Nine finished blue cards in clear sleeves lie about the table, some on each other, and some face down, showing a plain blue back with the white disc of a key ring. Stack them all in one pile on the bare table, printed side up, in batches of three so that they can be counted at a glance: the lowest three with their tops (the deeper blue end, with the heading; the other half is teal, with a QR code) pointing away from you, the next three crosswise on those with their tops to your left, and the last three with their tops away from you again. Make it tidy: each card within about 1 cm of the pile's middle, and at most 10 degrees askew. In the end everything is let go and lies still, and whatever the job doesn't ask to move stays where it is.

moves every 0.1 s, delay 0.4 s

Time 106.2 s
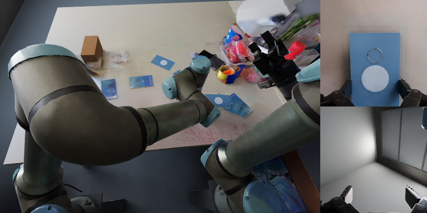C562 R577587364437461568429492430088 L538691353499600499465500594080

R453518501504500504500 L459427510500518500500
R438513501505500504500 L451427512500521500500
R435506501506500504500 L450426512501521499500
R433501501506500504500 L448427512501522499500
R433500501506500504500 L448427512500522500500
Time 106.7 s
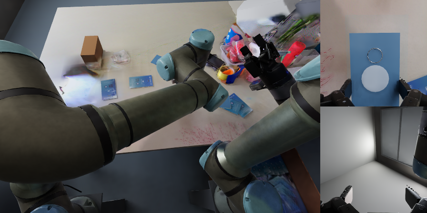C562 R569591363438459567429493430088 L530663355499600499476501597080

R433500501506501504500 L449427512500522500500
R432500501506501504500 L449427513500522500500
R433501502506501505500 L449428512500522500500
R432501502506500505500 L448428512500522500500
R433500502506500504500 L448438512500522500500
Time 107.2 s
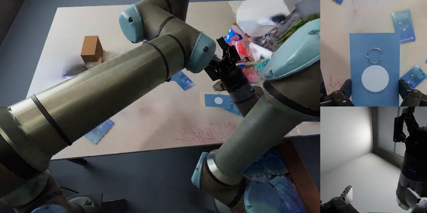C562 R538593363441449562430495429088 L506629360500600499511501599080

R432500502506500504500 L448448512501522500500
R432500502506501504500 L449470512500522500500
R432501502505501504500 L449484512500522500500
R433501502505501504500 L456497510500519500500
R434502502505500503500 L463498508501516500500
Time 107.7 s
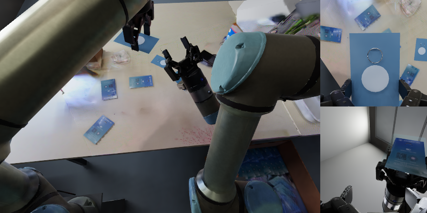C562 R507593362445438557429498429088 L483597364500600499545501589080

R446502502503500502500 L478500505500509500500
R458502501501500501500 L488500504500504500500
R478501501 L497500501
R489501501 L498501501
R498501502
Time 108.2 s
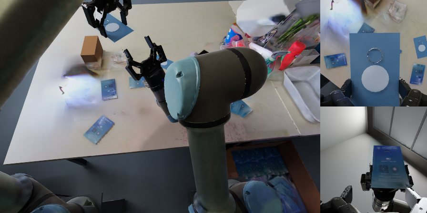C562 R476593362450430551429500430088 L462591368500600500570500572080

R499501502
R500502502
R500502502
R500502502
hold
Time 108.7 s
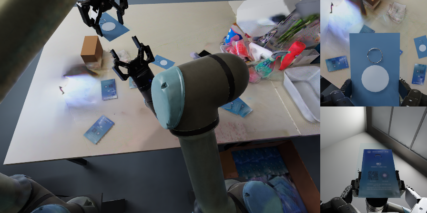C562 R468593361450429551429500430088 L460591369500600500571500570080

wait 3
R498498501
R497497501
R492490504
R489485507
R487481509
R489483509
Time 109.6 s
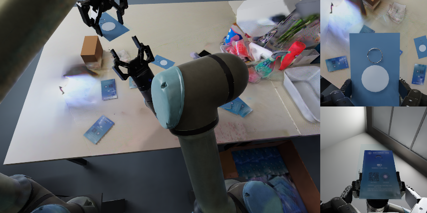C562 R467593362450430551429499430088 L460591369500600500571500570080

R493488505
R497493502
R499497500501499500490
R499497500501499500490
R499498500500499500491
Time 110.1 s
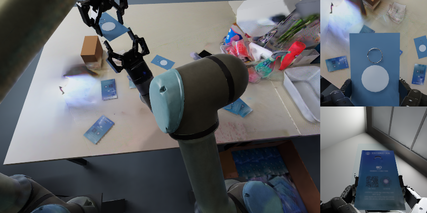C562 R463587366450430551429499430088 L460591369500600500571500570080

hold
L501499500500500500508
L501498499500500500508
L501492499500500500508
R500498498 L501486500
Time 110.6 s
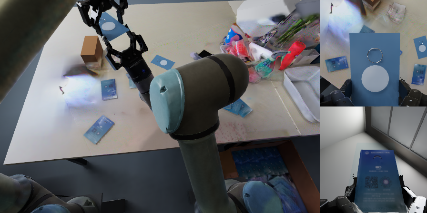C562 R462586366450430550429500429080 L460591369500600500571500570080

R500499498500501499492 L501482500
R500499498500502498492 L501483500
R503506495501510487492 L501487500
R505511491502517478490 L501492500
R508529485504525462490 L502499502500498500500
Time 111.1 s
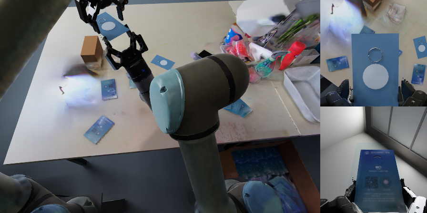C562 R462586366450430551429499429079 L460588369500600500571500570088

R509542482506528454490 L503502504500496500500
R511555479508527446490 L508520510500490500500
R512558479508525445490 L511536514500485500500
R512561479509520442490 L513561518500480500500
R512561478509517441490 L514572519500479500500
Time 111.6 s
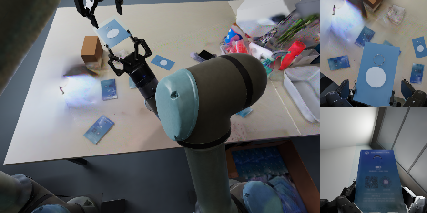C562 R464593363442446561419528448079 L460584369500600500570500571088

R512561478509511439490 L515581519500478500500
R512561478508508439490 L515581519500478499500
R512561478507502438490 L514583519500478499500
R512560478506499438490 L514583520500479500500
R513560477504494437490 L514583520500478500500
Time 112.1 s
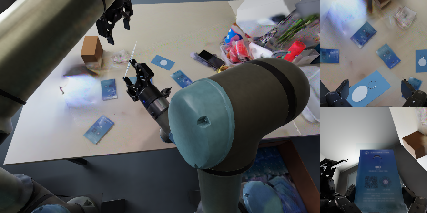C562 R470621353438493578466592481079 L465607377499600500549500587088

R513560478502491437490 L514582520500478500500
R513560477499486438490 L514582519500478500500
R513560477497484439490 L514583519500479500500
R512559478496484449490 L514582518500483500500
R511558480495485457490 L513581517500486500500
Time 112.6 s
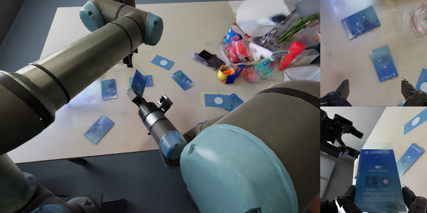C562 R476649343456540580561579494079 L471646386500600500515500599088

R508552485495490474490 L508568511500493500500
R505544490497494486490 L504556506500496500500
R502527495499498496490 L502530502
R501515498 L503513501
R500503500 L503500501
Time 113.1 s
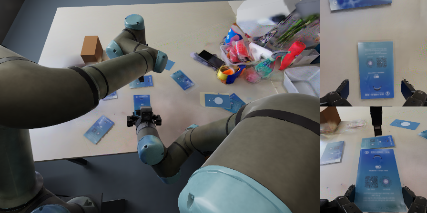C562 R482677333485569571599508514079 L476683395500600500487500599087

L503499501
L502499500
hold
hold
L502499501
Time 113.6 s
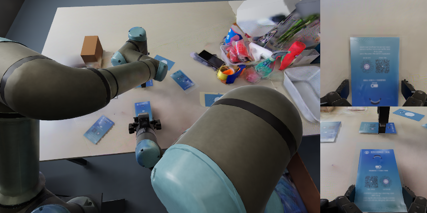C562 R483686331488571569599500517079 L477694396500600500485500599088

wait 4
R500501502 L500501500
R500502504 L499503499
R498505513 L499505499
R497508520500501501490 L498506499
R497511523 L500505500
R497512521 L501503500
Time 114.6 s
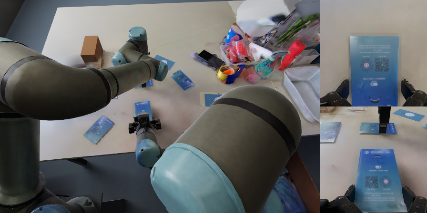C562 R483687332488571570599500517079 L478694396500600500485500599088

R498510513 L502502500500500500491
R499507507 L502500500500500500491
R500504501500500500514 L501501500500500500491
R500502501501500500508 L500500499
R500501500500500500508 L500498499
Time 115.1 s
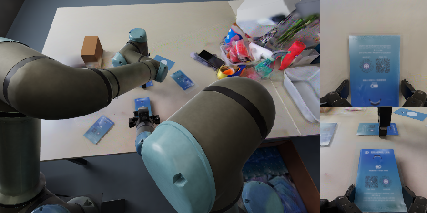C562 R481691340488571570599501516079 L478695396500600500485500599087

L500498499
R500494500 L499488499
R500488500 L499478500
R505480501499502502500 L500470496500495500500
R510478501498503503500 L499471491500489500500
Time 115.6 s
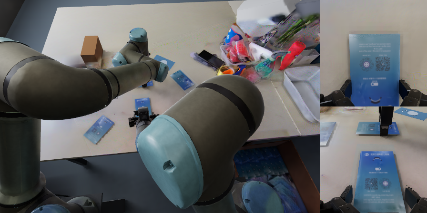C562 R481692341488570570599501516087 L478695396500600500485500599079

R531483506491512510500 L499481477500471500500
R549491510486519515500 L499491466500458500500
R571498515480530521500 L499497456500447500500
R579500516478534522500 L499498454500444500500
R584501518477539521500 L498499452500442500500
